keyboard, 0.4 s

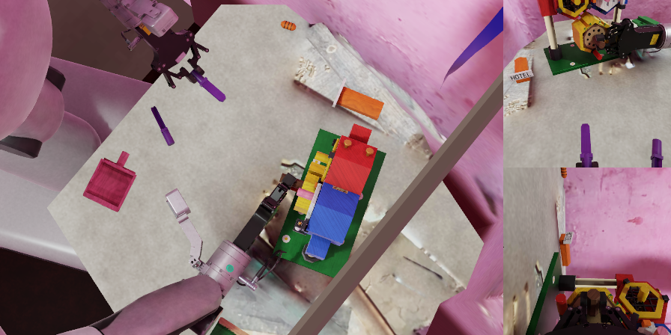R 58 1266 200, 59 2 80, 1 -100 2, 15. L -101 1301 400, 61 61 -51, -66 3 -75, 12. Camera 1343, 0 98 18, 100 0 0

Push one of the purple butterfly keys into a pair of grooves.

R> d10 r1 s4 x15 L> x12
